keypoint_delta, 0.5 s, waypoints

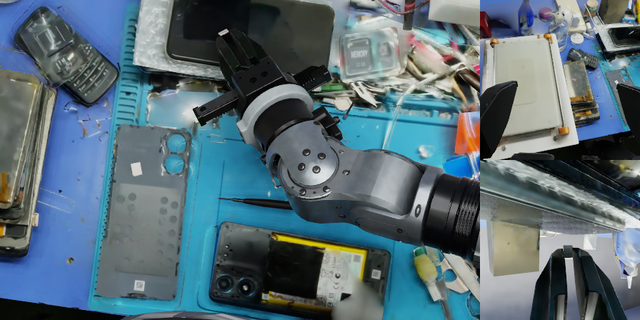R -1 785 178, -40 54 74, -88 0 -47, 6. L -293 588 11, 29 58 76, 94 -2 -34, 82. Camera 860, 1 100 9, 100 -1 0

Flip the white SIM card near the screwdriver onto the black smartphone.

R503512499498505496505504500
